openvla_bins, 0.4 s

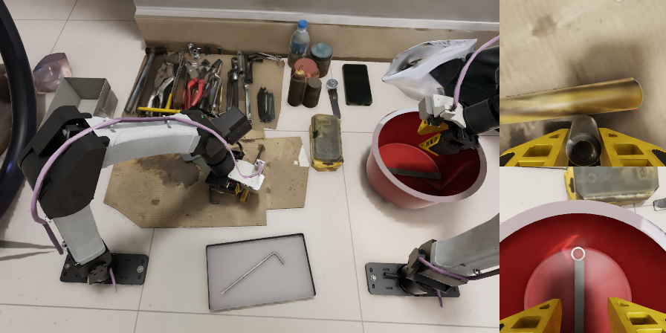R 391 -63 639, -50 28 82, 14 -91 40, 32. L -33 49 757, 33 55 77, -39 82 -42, 19. Camera 722, -2 -46 -89

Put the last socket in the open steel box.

128 128 128 128 128 128 86 127 120 113 128 129 127 0
